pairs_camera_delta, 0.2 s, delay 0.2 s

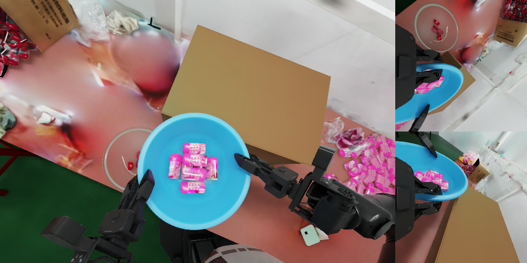R 132 76 540, -64 -39 66, 73 -3 68, 17. L -147 120 485, 15 -65 74, 87 -27 -41, 18. Camera 910, 14 -20 -97

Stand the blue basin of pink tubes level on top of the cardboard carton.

R: position x=+14 y=-26 z=-18 rotation rx=+0.8 ry=-0.2 rz=+0.4 grip=-17 | L: position x=+14 y=-22 z=-15 rotation rx=+0.4 ry=-0.5 rz=+0.4 grip=-18
